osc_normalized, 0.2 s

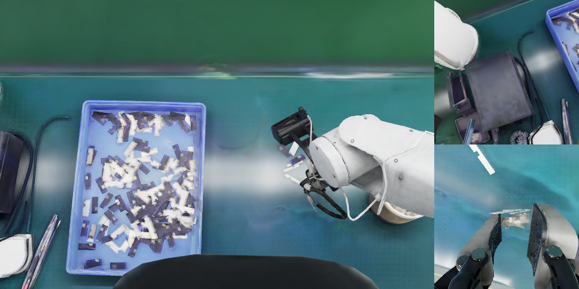R 356 -195 48, 1 0 -100, 50 -87 0, 23. L 354 449 293, 76 -31 -57, -37 -93 2, 120. Camera 181 0 984, 26 0 -97, 0 -100 0

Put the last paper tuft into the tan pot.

[0.003, -0.007, 0.009, 0.000, -0.005, 0.005, 1.00, 0.000, 0.000, 0.000, 0.000, 0.000, 0.000, -1.00]
